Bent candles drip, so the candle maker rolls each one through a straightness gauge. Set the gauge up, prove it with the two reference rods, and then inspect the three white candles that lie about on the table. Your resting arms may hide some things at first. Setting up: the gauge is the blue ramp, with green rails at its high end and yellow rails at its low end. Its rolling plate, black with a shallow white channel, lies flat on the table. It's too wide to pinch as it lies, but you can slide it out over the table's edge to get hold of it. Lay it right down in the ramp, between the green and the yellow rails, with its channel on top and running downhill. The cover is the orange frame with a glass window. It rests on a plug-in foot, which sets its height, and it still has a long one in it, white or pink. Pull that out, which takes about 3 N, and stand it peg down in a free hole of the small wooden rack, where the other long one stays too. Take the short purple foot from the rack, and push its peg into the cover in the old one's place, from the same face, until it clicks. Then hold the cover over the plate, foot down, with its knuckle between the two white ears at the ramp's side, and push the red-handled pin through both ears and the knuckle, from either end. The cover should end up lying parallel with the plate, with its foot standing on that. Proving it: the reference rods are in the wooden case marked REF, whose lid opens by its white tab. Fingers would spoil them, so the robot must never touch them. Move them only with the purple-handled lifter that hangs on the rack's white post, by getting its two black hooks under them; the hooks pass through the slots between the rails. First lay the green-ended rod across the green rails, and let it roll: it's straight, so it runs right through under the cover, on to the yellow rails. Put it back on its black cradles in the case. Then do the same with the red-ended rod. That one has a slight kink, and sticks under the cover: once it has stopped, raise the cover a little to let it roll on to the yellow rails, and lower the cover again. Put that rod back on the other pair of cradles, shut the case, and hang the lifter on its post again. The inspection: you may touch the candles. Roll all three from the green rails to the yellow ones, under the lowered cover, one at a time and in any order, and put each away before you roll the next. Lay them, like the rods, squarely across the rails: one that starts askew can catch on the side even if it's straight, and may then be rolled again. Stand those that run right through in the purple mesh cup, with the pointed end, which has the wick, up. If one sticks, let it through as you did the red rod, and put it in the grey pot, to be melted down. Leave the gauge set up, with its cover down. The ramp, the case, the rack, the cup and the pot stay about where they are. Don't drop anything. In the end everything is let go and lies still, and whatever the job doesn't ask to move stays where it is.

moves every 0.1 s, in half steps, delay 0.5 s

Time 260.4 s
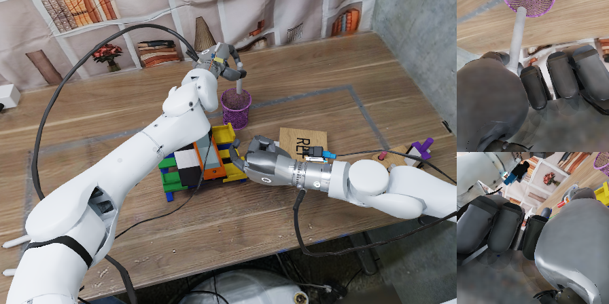C556 R510669371471514595595510528034e636627291 L507666428555576534455493589013e443624298

L502504499
L502504499
hold
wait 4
L502520501497498503490
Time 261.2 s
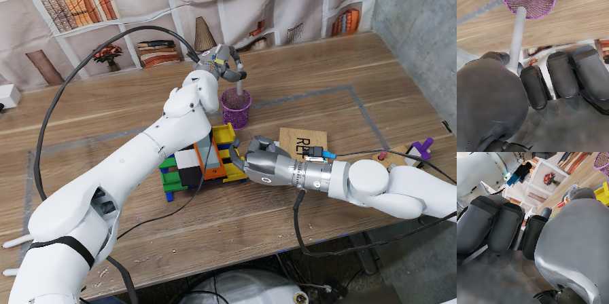C556 R510669371471514595595510528034e636627291 L508667428555576534455493589013e443624298

L504542501495496505490
L504558499495496503490
L500566500
L499570498
L499572498
L499566498
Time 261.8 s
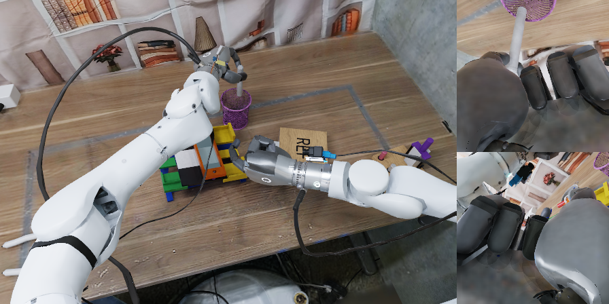C556 R510669371471514595595510528034e636627291 L508670428554577533455493589013e445625298

L499560498
L499536498
L501524498
L500520500
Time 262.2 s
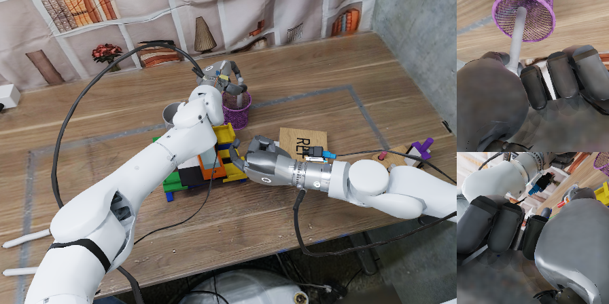C556 R510669371471514595595510528034e636627291 L509682428553578533454494588013e450628298

L500518500500500500516
L498510499499500502516
L500500500500500500510
hold
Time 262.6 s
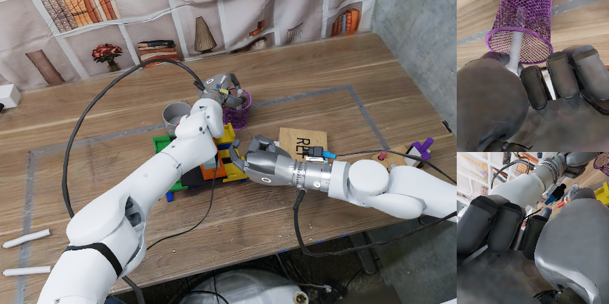C556 R510669371471514595595510528034e636627291 L508691428553578533454494588013e454631297

hold
hold
hold
hold
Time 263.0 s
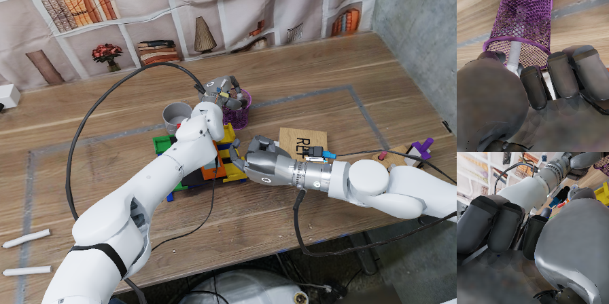C556 R510669371471514595595510528034e636627291 L509694428553579533454494588024e455631297

L498470501
L498440499
L499448504
L501476504
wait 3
